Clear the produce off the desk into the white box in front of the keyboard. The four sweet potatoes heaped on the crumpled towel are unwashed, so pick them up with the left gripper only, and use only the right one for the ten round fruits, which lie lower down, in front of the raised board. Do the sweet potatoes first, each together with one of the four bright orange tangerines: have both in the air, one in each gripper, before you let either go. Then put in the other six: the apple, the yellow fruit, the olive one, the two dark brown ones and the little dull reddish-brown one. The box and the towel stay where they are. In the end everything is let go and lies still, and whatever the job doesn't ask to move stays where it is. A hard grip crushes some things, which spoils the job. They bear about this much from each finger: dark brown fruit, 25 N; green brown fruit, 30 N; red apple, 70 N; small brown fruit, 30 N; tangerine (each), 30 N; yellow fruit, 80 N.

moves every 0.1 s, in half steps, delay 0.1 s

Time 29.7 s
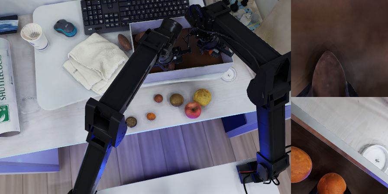C572 R567688358546588510567474430022 L525684347524592531596473505037

R500498500498500500512 L508498503504502499512
R500502498498500500508 L502478502502500498508
R500504498 L493450503504498499500
R500504498 L460416509505486495500
L428392516503474492500
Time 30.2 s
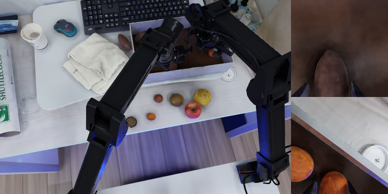C572 R567688358546588510567474430033 L525682347525592530596473505047

R494486497500498500500 L393382533506458489500
R487470494 L369396541506448489500
R460438473499484504500 L355436540502442490500
R437416451499472506500 L349462541498438489500
R414406423501456508500 L368492539495442491500
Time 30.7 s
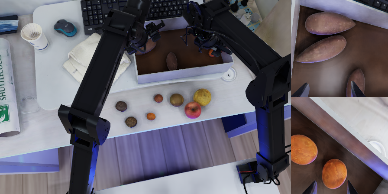C572 R563682356545588512571473434033 L499665356520590539586465537047

R404412409500448512500 L387514534491446492500
R400436396500440514500 L435524524494464497500
R403452390498436514500 L467532517496480499500
R395480391499434516524 L490514511500492500500
R390502392501432516524 L492498509
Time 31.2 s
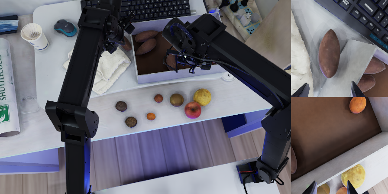C572 R541665333529591529594480472038 L481671362512592538570465562047

R389534398501436516514 L493490505
R390552404501438516500 L493486503
R398572410501442516500 L495486503
R404582409501446518500 L495486503
R418582419501454518500 L493486503
